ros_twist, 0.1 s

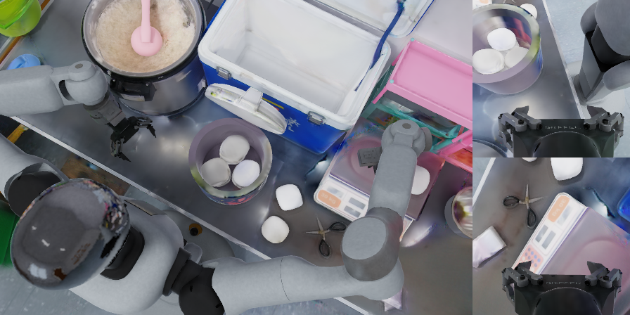R 485 -488 197, -9 -11 -99, 83 54 -13, 97. L 235 158 237, -11 -41 -90, -97 24 0, 101. Camera 76 -245 1397, 23 12 -97, 48 -88 0

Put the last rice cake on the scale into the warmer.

right_twist: {linear: {x: 0.121, y: -0.168, z: -0.037}, angular: {x: -0.01, y: -0.14, z: -0.60}}
right_gripper: {position: 0.098}
left_twist: {linear: {x: 0.000, y: 0.000, z: 0.000}, angular: {x: 0.00, y: 0.00, z: 0.00}}
left_gripper: {position: 0.102}
